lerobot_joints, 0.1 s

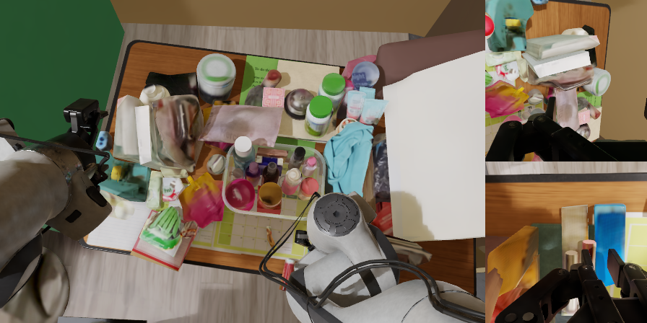R joints 1 -13 29 -174 -1 156 35, 255 -192 56, -3 -13 -99, 11 98 -14, 23. L joints -27 -60 13 -165 27 137 62, 380 231 371, 57 -5 -82, 82 -6 57, 87. Camera 148 -10 1034, 29 1 -96, 4 -100 0
{"right_j1.pos": 1.3, "right_j2.pos": -13.3, "right_j3.pos": 28.9, "right_j4.pos": -173.6, "right_j5.pos": -1.0, "right_j6.pos": 156.5, "right_j7.pos": 35.3, "right_grip.pos": 26, "left_j1.pos": -26.8, "left_j2.pos": -60.3, "left_j3.pos": 13.2, "left_j4.pos": -165.2, "left_j5.pos": 26.7, "left_j6.pos": 136.9, "left_j7.pos": 61.7, "left_grip.pos": 100}

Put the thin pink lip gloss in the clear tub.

{"right_j1.pos": -2.4, "right_j2.pos": -10.1, "right_j3.pos": 29.8, "right_j4.pos": -173.6, "right_j5.pos": -5.4, "right_j6.pos": 159.5, "right_j7.pos": 37.0, "right_grip.pos": 26, "left_j1.pos": -26.8, "left_j2.pos": -60.3, "left_j3.pos": 13.2, "left_j4.pos": -165.2, "left_j5.pos": 26.7, "left_j6.pos": 136.9, "left_j7.pos": 61.7, "left_grip.pos": 100}
